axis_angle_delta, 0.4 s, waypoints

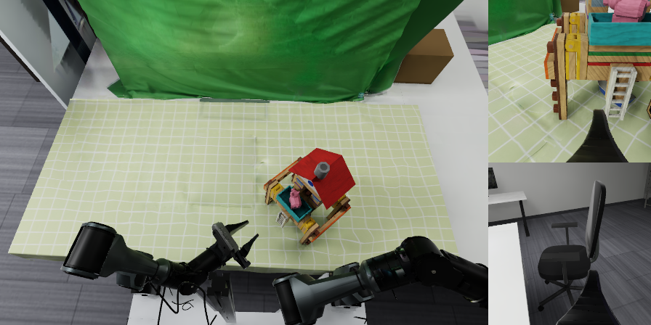R -68 -509 443, -34 -93 -14, -94 34 -4, 50. L 121 -10 149, 65 -71 -26, -74 -67 -2, 45. Camera -83 -6 977, 45 3 -89, 5 -100 0

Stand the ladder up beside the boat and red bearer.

right position: -8.7 6.5 2.0; rotation: -0.12 0.04 -0.99 26.6; gripper: 5.2
left position: 0.0 0.0 0.0; rotation: -0.94 0.09 -0.34 0.4; gripper: 4.5
